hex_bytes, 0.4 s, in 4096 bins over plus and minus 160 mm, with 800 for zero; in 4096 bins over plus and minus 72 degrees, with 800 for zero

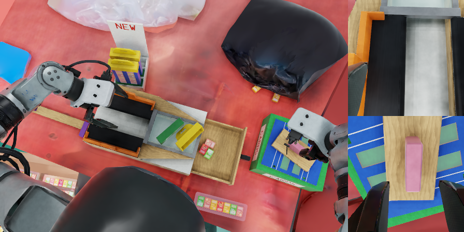R 303 647 91, -6 100 5, 64 0 77, 34. L -129 646 176, 68 70 -21, -29 -1 -96, 71. Camera 788, 0 97 25, 100 0 0

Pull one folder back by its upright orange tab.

8108049378017FE7F99417837E987E8037F97FE1D5
